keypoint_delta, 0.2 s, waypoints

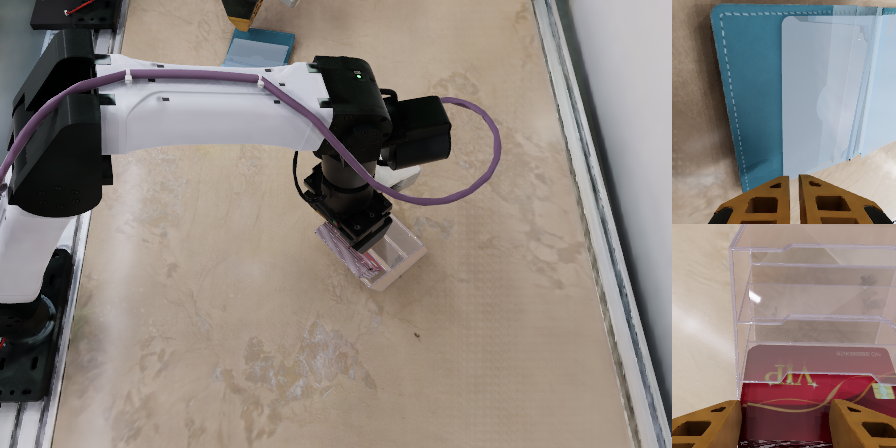R 17 671 328, 0 100 -1, 67 -1 -74, 42. L -146 714 718, -9 91 -41, -20 -42 -89, 0. Camera 753, 1 90 44, 100 -1 0

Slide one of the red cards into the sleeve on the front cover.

R503500501499500506504500499 L500500500500500500500500500
